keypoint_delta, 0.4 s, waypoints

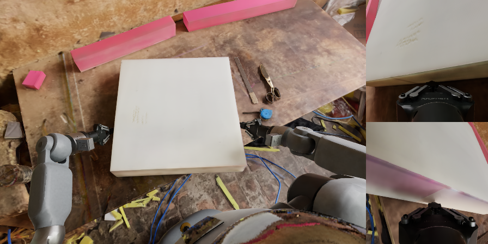R 242 922 455, -59 59 55, 5 -65 76, 0. L -291 915 427, 45 68 58, 10 61 -79, 0. Camera 946, 0 89 45, 100 0 0

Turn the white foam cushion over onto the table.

R461369501476498470471498470 L494381403500484521495483518
